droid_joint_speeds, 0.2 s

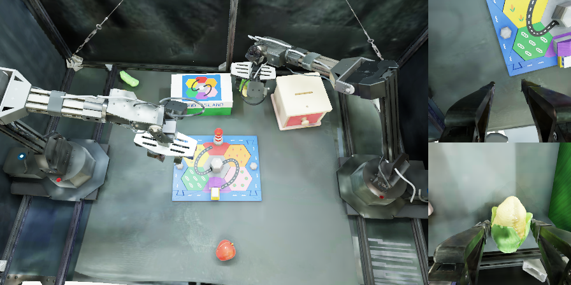R joints -44 36 -14 6 63 -136, 349 -73 28, 0 12 -99, -2 99 12, 50. L joints 2 -5 20 -1 74 -78, 0 148 156, -1 0 -100, -19 -98 0, 32. Camera -271 19 890, 41 1 -91, 5 -100 1

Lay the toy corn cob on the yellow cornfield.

[-0.01, 0.00, 0.01, 0.00, 0.00, -0.01, 0.27, 0.00, 0.00, 0.00, 0.00, 0.00, 0.00, 0.46]
